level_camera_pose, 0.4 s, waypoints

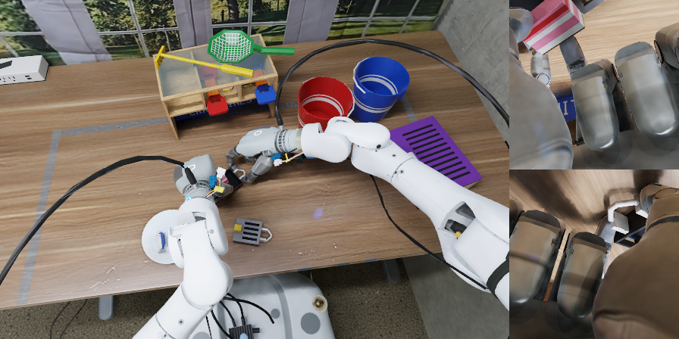R -41 763 388, -24 95 -20, 65 0 -76, 27, tips -57 -143 233, -53 -179 234, -23 -142 136, -2 -144 133, 17 -150 125. L -87 718 343, 14 99 9, -68 3 73, 24, tips -77 147 218, -77 181 220, -45 148 126, -24 151 123, -4 157 116. Camera 772, 0 89 47, 100 1 0
R490691347476595480565500424027t500500500i500500500m500500500r500500500l500500500 L478680336514599509432503573024t500500500i500500500m500500500r500500500l500500500

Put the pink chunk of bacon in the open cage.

R490691347476595480565500424000 L481684340512599510432501573022t500499500
